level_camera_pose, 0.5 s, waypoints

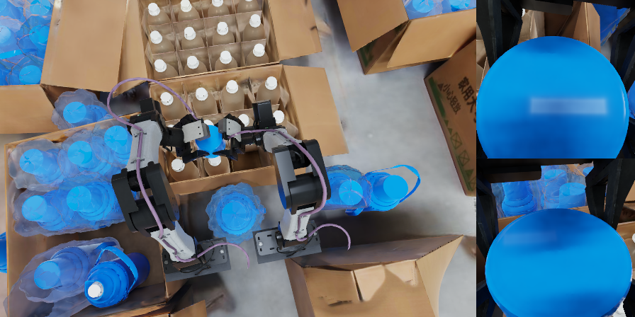R -70 861 261, -94 35 -2, -1 2 100, 88. L -115 854 256, 69 72 12, 21 -4 -98, 89. Camera 1397, 0 97 22, 100 0 0
R482715315406535498499502600088 L471714314569572512521496402089

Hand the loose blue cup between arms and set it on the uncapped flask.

R483716316406535499500502600047 L471712314568572514522498403090
